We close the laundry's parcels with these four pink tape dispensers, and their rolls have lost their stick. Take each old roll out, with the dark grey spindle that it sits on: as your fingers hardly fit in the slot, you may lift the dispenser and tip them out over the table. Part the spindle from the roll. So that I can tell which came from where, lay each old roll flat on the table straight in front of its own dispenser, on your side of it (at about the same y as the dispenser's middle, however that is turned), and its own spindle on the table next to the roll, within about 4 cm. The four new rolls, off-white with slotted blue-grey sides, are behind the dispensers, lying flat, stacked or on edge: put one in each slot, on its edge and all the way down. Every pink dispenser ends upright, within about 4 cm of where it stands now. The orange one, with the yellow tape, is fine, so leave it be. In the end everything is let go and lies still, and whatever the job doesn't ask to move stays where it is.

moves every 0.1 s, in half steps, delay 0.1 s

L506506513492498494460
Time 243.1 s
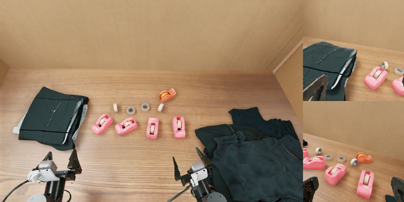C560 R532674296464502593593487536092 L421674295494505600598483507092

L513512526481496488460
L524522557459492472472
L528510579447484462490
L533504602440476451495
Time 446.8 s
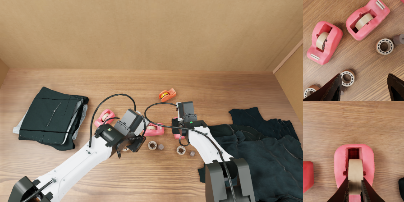C560 R535708338497589545600501506015 L486692315523592533581501441057

hold
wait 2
R500500500500500500515
R500500500500500500515
R499500501500500500509
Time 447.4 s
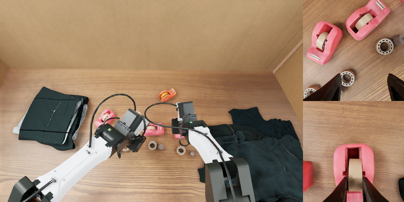C560 R535708338497589545600501506029 L486692315523592533581501441057

hold
hold
hold
R496468514507500502500
R496436528513500502500
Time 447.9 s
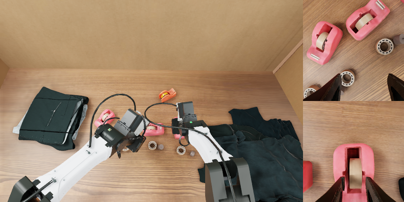C560 R535709337497590544600501506029 L486692315523592533581501441057

R490406525512504505500
R486382523514508506500
R477386478502524514477
R469398442490540519477
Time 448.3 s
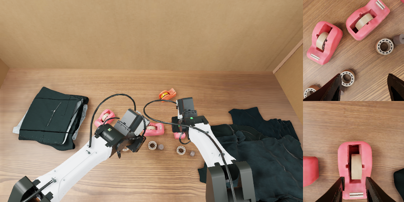C560 R533699332498593536600502502009 L486692315523592533581501441057

R466432420483550523491
R466458423483554523500
R475492448488544519500
R481520466494532514500
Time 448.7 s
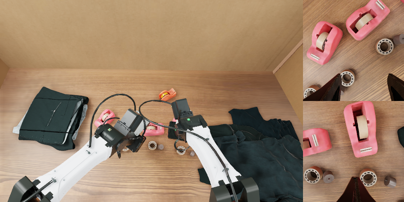C560 R529696320499597524598506482003 L486692315523592533581501441057

R487544474495520510500
R489554475494512508500
R489540485495508507500
R491532490497504505500
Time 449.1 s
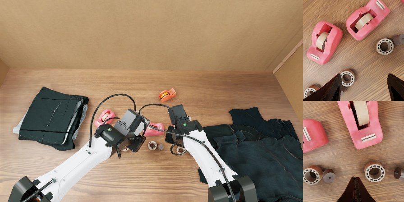C560 R528703317499598522597507475003 L486692315523592533581501441057

R490518495498504504500
R492510494498502504500
R493504495500502506500
R495504497500502506500
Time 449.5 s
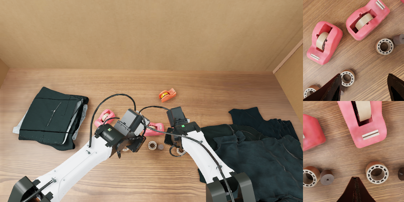C560 R528705316499598521596507475003 L486692315523592533581501441057

R495502497500502506500
R494502500500502506500
R494502500500502506500
R494502500500502506500
R493502498500502506500
R494502500500502506500
R496502498
R496502498
R496502498
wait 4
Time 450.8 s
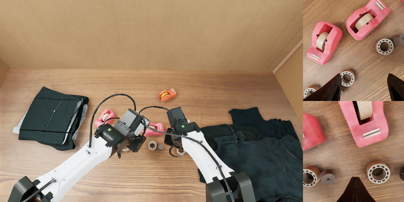C560 R527706316498598521596508474003 L486692315523592533581501441057

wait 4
R501506499499500499500
R502514493495500497500
R502530485488500495500
R503548479481500493500
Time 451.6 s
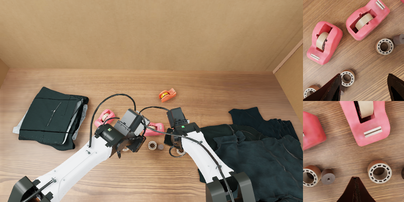C560 R527707316497598519596508473003 L486692315523592533581501441057

R501556475478500493500
R500554473479500492500
R500536479485500495500
R502530485489500497500
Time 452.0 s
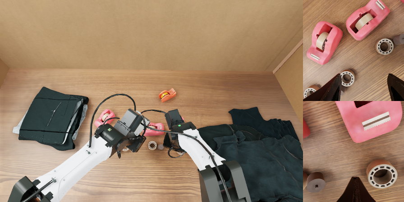C560 R527715312500600509596502472003 L486692315523592533581501441057

R506526489492500497500
R506524489493498498500
R512516492
R514510495
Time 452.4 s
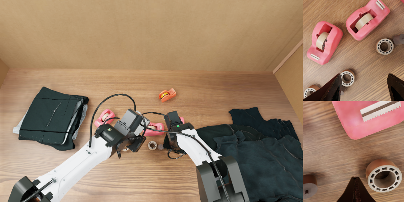C560 R528717311501600507596501472003 L486692315523592533581501441057

R513508496
R517506498
R521504497
R519502497
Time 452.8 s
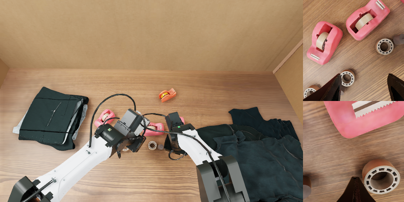C560 R530719310501600506596500472003 L486692315523592533581501441057

R517500498
R514496501
R513494502
R508494503
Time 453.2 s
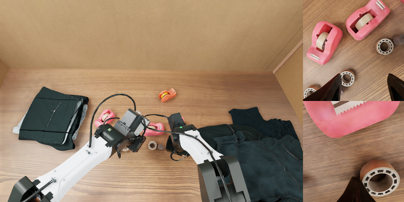C560 R531719310502600505596500473003 L486692315523592533581501441057

R505492503
R505492503
R505492506
R505492506
R505492506
R505492506
R504492504
R504492504
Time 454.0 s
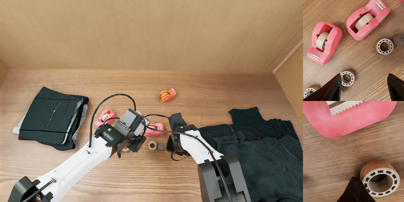C560 R532719310502600505596500473003 L486692315523592533581501441057

R501492504
R501492504
R501492504
R501492504
R501492504
R501492504
R501494504
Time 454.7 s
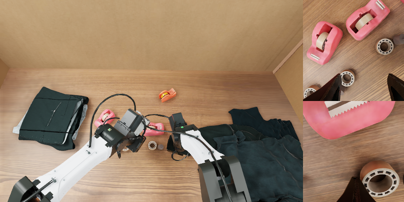C560 R532719310502600505596500473003 L486692315523592533581501441057

R500496503
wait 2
R496476514504500502500
R490454528510500502500
R487430533514500504500
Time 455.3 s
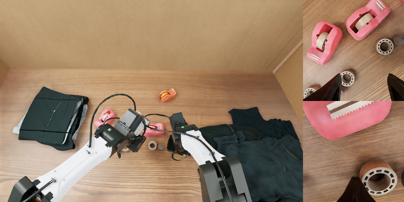C560 R532717310501600506596500474003 L486692315523592533581501441058

R484418536514500504500
R485412525514494504540
R485412522515488502540
R488410519526468499540
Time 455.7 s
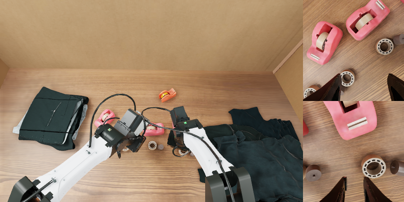C560 R531704313500599511597503475042 L486692315523592533581501441058

R490408522533450498537
R498420515533436495525
R501436510532428490507
R500458508525438491500
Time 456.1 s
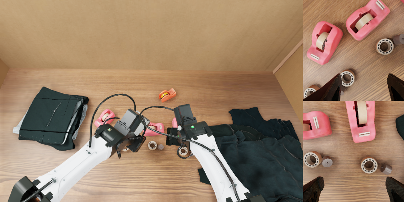C560 R531689316495595530600505502079 L486692315523592533581501441058

R503476503515452492500
R500496500506470495500
R496504498502482496500
R496510496499490499500
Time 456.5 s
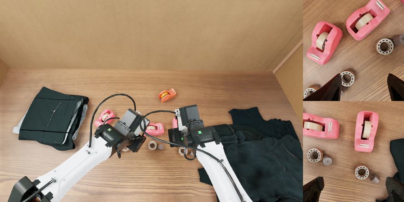C560 R531685316492593536598501520079 L486692315523592533581501441058

R497510497497494500500
R497510497
R497510497
R497510497
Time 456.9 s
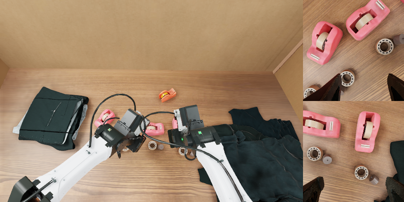C560 R531685316491593536597500523079 L486692315523592533581501441058

R499508499
R497510497
R499510499
R499508499
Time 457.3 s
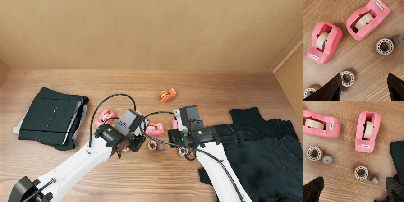C560 R531685316491593536597500523079 L486692315523592533581501441058

R497510497
R499508499
R499508499
R497510497
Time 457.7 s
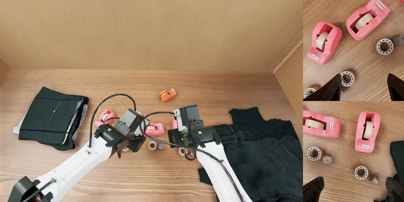C560 R531685316491593536597500523079 L486692315523592533581501441058

R497508497
R497510497
R497510497
R499510499
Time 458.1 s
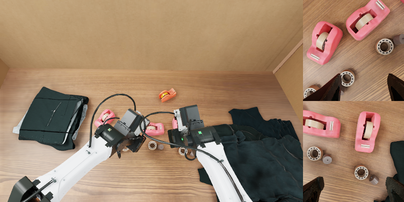C560 R531685316491593536597500523079 L486692315523592533581501441058

R499508499
R497510497
R497508497
R497508497
R499508499
R497510497
R499508499
R497510497
R497508497
R497510497
R497510497
R497510497
R497510497
R499508499
R499508499
R499508499
done
